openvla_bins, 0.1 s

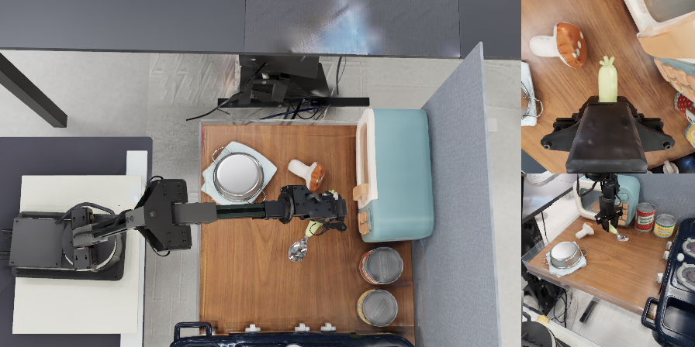R 106 82 1239, 0 17 99, 85 52 -9, 20. Camera 1288, 1 -18 -98

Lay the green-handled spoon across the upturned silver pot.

128 128 129 128 128 128 72
